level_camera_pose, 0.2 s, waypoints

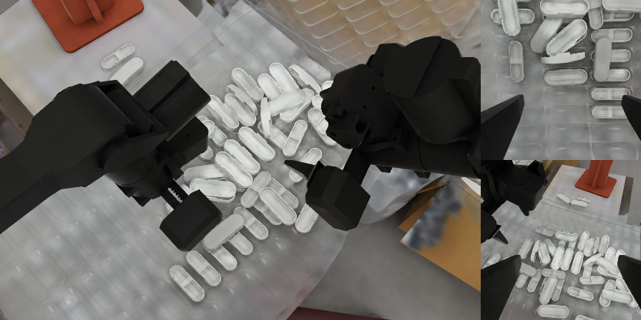R 68 552 224, -67 66 35, 46 -1 89, 86. L -104 682 189, 16 99 1, 68 -11 -73, 86. Camera 829, -2 95 33, 100 2 0
R517638306433566535546499589086 L474671297516599501568489427086

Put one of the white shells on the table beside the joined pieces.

L474680297505599486570487430086
